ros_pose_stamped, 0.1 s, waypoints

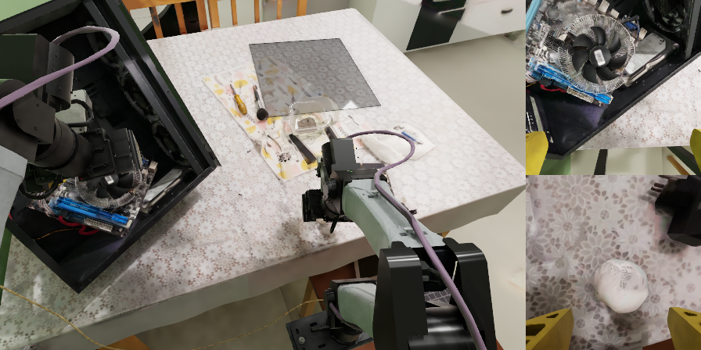R 227 -264 65, 38 -11 -92, -28 -96 0, 62. L 276 145 315, 49 -2 -87, 0 -100 2, 94. Camera -124 -5 719, 59 -18 -78, -30 -95 -1
right_pose: {position: {x: 0.2271, y: -0.2635, z: 0.0648}, orientation: {x: 0.969, y: -0.137, z: 0.202, w: 0.030}}
right_gripper: {position: 0.0621}
left_pose: {position: {x: 0.2756, y: 0.1451, z: 0.3151}, orientation: {x: 0.967, y: 0.001, z: 0.254, w: 0.011}}
left_gripper: {position: 0.0944}

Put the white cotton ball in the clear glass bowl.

right_pose: {position: {x: 0.2382, y: -0.2688, z: 0.0429}, orientation: {x: 0.968, y: -0.134, z: 0.208, w: 0.033}}
right_gripper: {position: 0.0635}
left_pose: {position: {x: 0.2755, y: 0.1452, z: 0.3153}, orientation: {x: 0.967, y: 0.001, z: 0.254, w: 0.011}}
